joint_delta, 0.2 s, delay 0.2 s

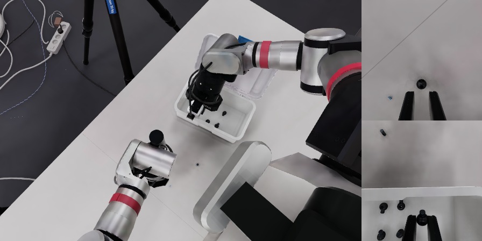R joints -33 -52 35 -73 100 -62 -4, 301 -277 70, -6 38 -93, 99 16 1, 14. L joints -66 11 -77 -59 50 66 -32, 281 -24 39, 0 0 -100, 78 -63 0, 18. Camera 151 19 940, 19 -24 -95, -78 -62 0

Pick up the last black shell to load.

R484545509587500518445486 L500500500500500500500501
